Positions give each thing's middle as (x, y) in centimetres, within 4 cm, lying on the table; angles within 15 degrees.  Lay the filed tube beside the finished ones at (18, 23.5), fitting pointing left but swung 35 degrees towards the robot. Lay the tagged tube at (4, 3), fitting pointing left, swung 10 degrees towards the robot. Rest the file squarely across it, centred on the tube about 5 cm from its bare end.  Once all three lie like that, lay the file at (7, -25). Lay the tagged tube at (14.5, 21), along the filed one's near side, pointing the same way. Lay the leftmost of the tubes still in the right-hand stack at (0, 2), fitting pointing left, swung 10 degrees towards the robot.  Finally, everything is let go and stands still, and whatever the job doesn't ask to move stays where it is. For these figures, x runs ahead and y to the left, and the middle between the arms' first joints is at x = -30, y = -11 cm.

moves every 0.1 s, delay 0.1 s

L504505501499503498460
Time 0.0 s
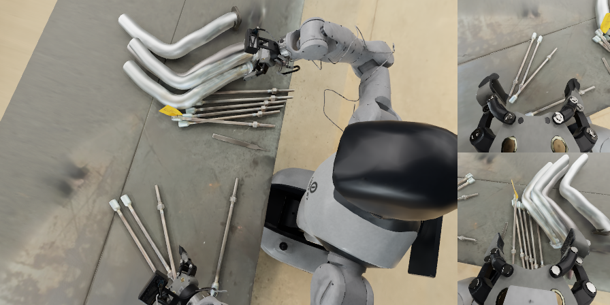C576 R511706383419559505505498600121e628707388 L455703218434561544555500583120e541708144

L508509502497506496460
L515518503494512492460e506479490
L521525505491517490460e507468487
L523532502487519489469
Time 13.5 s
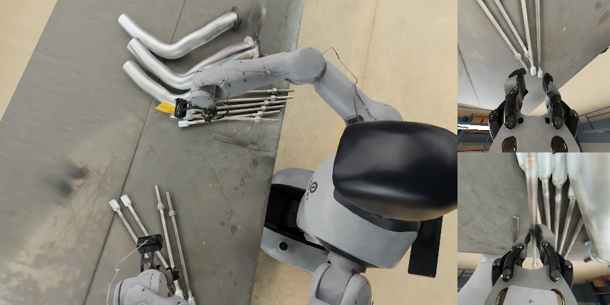C576 R483753350500600501500499600012e556676361 L453724207500600499598501519033e520652171

R507500451500480501490
R509500440500476500490
R510500437500476500490e491486480
R510500435500475500490e489486476
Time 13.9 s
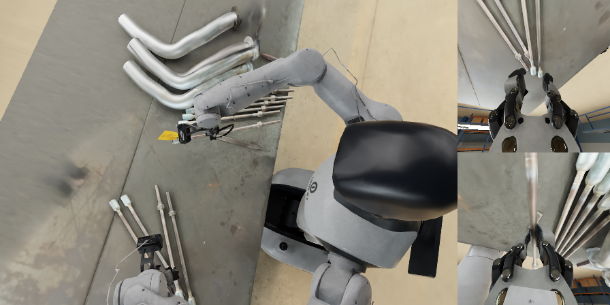C576 R486753327500600500470500595012e554674357 L453724207500600499598501519033e520652171

R511500438501475500490
R511501437501475500490
R510501435500475500490
R510501435500475500490
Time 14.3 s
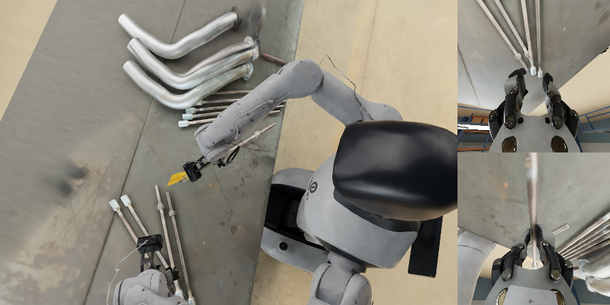C576 R489753305500600501442499581012e550671347 L453724207500600499598501519033e520652171

R511501435500475500490
R511501435500475500490e490497457
R510501436500476500490e492498454
R509501438501476501490
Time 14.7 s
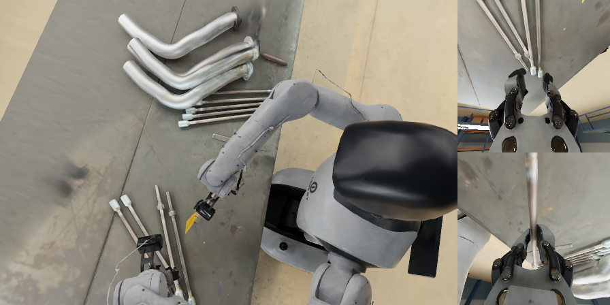C576 R493753278500600500416500555012e545670331 L453724207500600499598501519033e520652171

R509501437500476501490
R509505443500479500490
R508508451500482500490
R505520466500487500490
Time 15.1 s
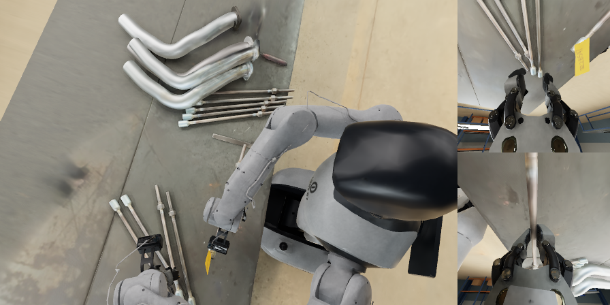C576 R496754253499600500403499524012e544673313 L453724207500600499598501519033e520652171

R503517484500495500490e498516487 Le500500500
R501508498e497513500 Le500500500
R501515492499497499490
R501526492499497499490
